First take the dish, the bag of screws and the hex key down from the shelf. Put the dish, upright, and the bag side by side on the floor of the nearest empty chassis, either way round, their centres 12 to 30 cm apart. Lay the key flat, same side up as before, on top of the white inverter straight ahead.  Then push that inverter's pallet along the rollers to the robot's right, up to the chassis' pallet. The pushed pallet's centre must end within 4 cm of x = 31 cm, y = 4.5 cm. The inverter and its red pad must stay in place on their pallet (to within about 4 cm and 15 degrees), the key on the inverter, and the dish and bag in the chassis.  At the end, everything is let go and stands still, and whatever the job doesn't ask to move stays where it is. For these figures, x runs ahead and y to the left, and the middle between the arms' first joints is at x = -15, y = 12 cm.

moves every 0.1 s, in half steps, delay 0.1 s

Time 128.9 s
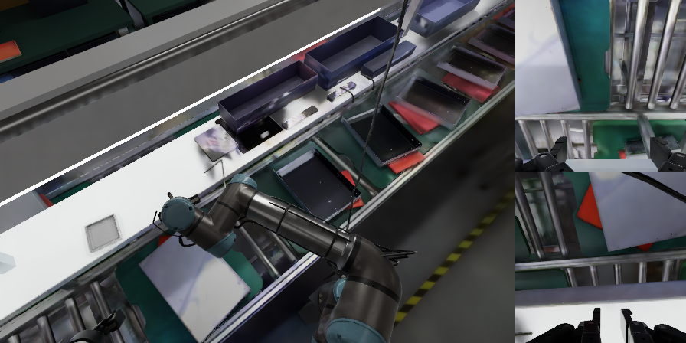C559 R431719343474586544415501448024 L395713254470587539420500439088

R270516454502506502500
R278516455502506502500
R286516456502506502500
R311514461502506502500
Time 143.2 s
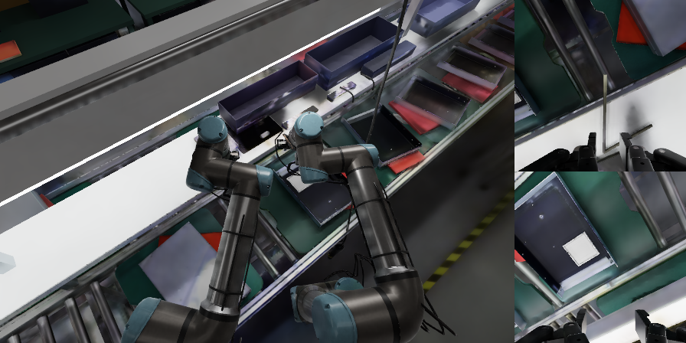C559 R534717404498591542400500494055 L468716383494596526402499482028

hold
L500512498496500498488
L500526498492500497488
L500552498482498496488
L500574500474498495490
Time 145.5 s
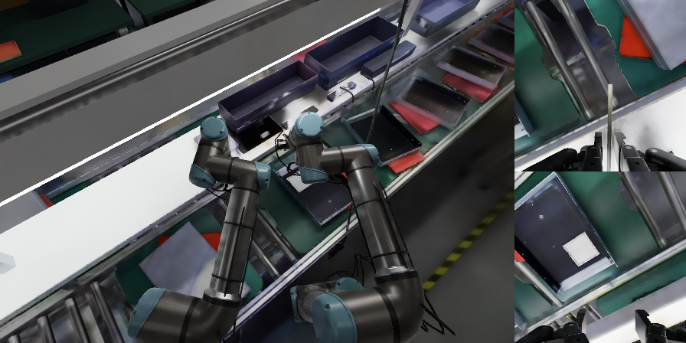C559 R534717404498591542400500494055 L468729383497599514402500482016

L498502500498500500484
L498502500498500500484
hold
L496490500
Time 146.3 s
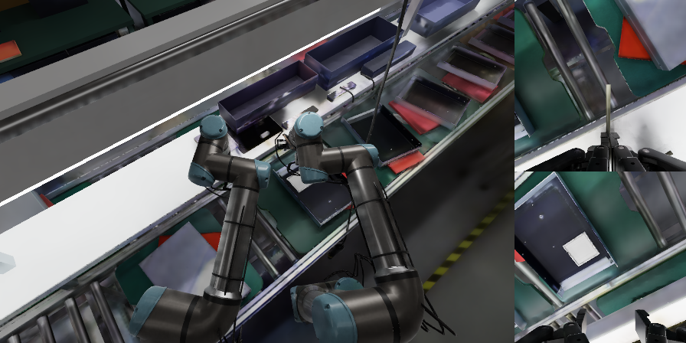C559 R534717404498591542400500494055 L468728383497599513402500482004

L498460500
L498472500
L498482500
L498490500
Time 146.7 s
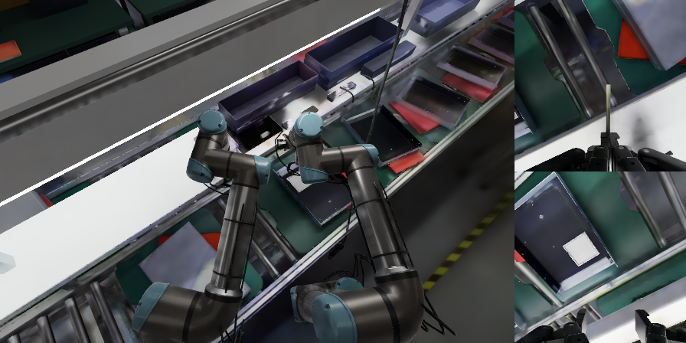C559 R534717404498591542400500494055 L468722383497599513402500482004

L498496500
hold
hold
hold
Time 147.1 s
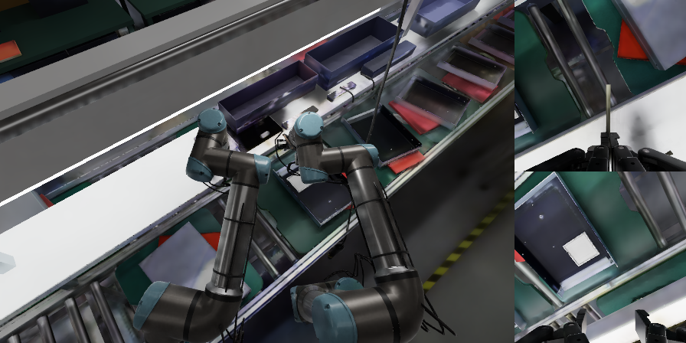C559 R534717404498591542400500494055 L468721383497599513402500482004

hold
L498500486
L497500471
L493494429
L489486390
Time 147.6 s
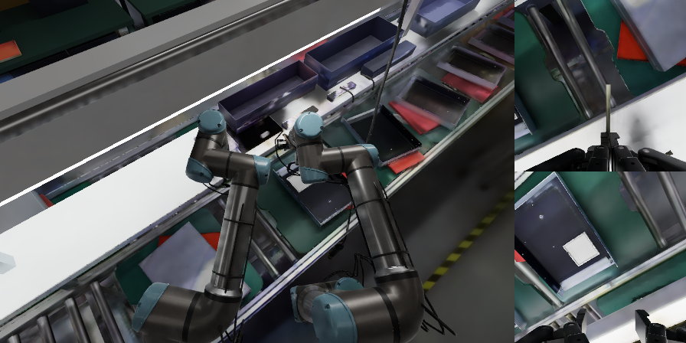C559 R534717404498591542400500494055 L468722382497599513402500482004

L482486345
L479486310
L469502289
L462516278
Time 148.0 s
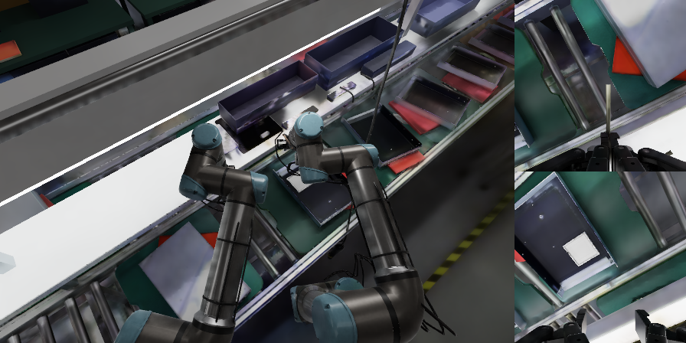C559 R534717404498591542400500494055 L466720366497599513402500482004

L450544280
L439568287
L427598304
L417622321
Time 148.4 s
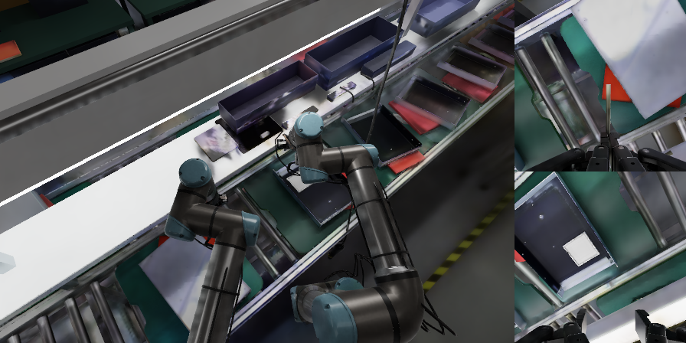C559 R534717404498591542400500494055 L461723343497599513402500482004

L411644340
L407658354
L404666363
L403670369
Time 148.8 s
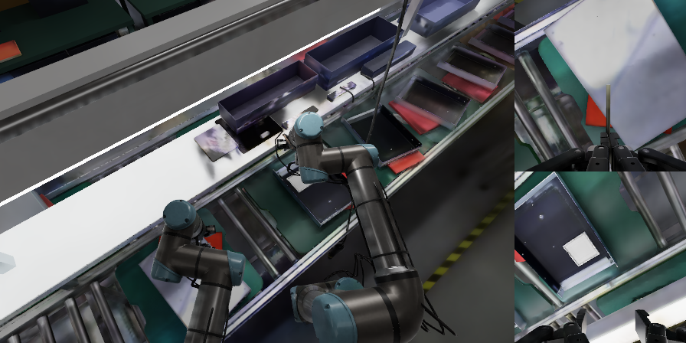C559 R534717404498591542400500494055 L450741320497599513402500482004

L406674378
L409678384
L425678404
L439676422
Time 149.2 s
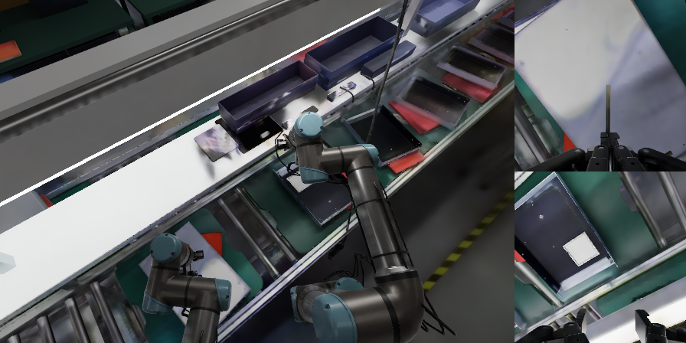C559 R534717404498591542400500494055 L438762305497599513402500482004

L460658447
L474644465
L486614480
L493588489
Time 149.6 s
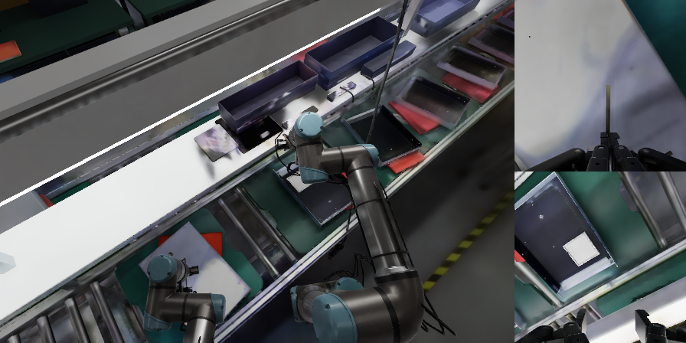C559 R534717404498591542400500494055 L432781298497599513402500482004

L497564494
L498548496
L500532498
L500520498
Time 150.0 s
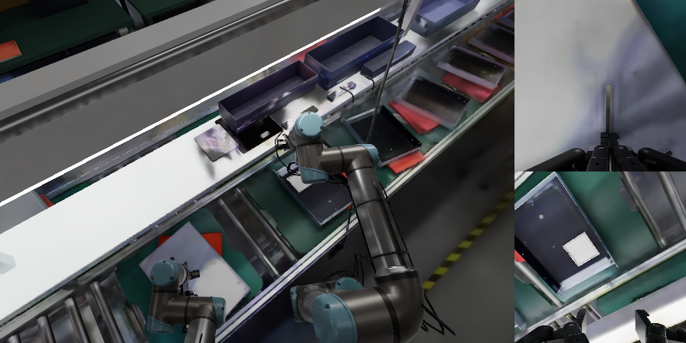C559 R534717404498591542400500494055 L431790297497599513402500482004

L500512500
L500506500
hold
hold
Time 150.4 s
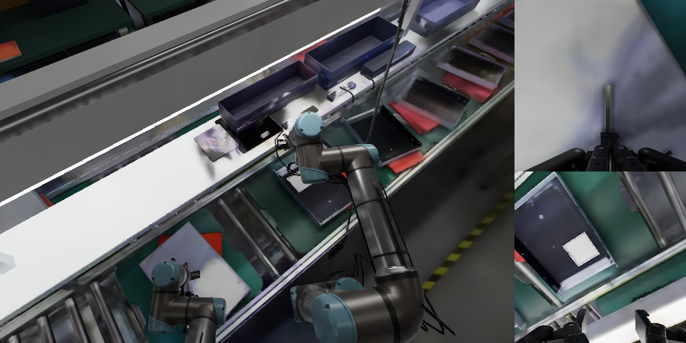C559 R534717404498591542400500494055 L431792297497599513402500482004

hold
hold
hold
R486500498500498500500 L500498500500500500540
R472500499500494500500 L500496500500500500540
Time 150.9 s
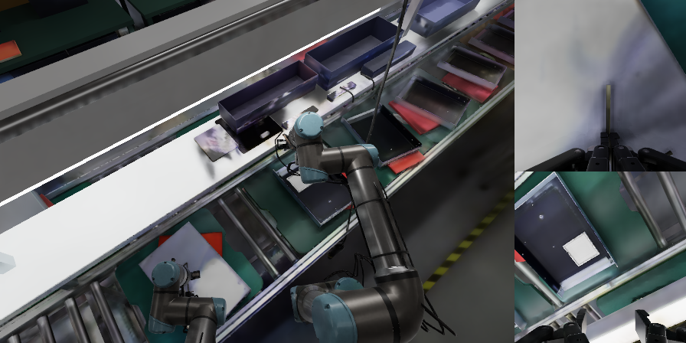C559 R534717404498591542400500494055 L431793297497599513402500482004

R430500496500486500500 L500482500500500500540
R394500493500478500500 L500466500500500500540
R348500492502468500500 L489438495500488500540
R314500490502460500500 L477416487500478498540
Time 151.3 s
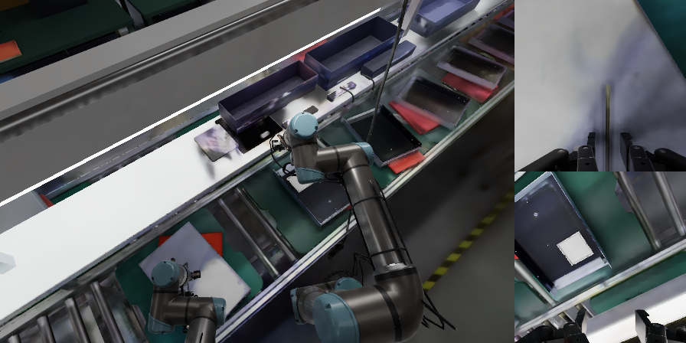C559 R527717404496591542401500489055 L431791297497599513402500482036

R289500495502454500500 L443424469498448496540
R274502501500450500500 L415438451499422494540
R270506519500452500500 L389460434497398494534
R268510534500452500500 L372478424495382491521
